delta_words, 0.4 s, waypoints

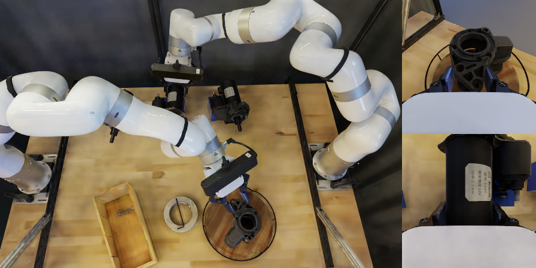R -111 901 611, -14 92 -37, -99 -14 4, 63. L 104 880 176, 45 57 -68, -84 1 -55, 51. Camera 998, -1 90 43, 100 1 0

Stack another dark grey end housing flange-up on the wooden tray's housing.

R right 2 away 5 tipaway 0 open 18 L down 12 tipleft 1 open 23
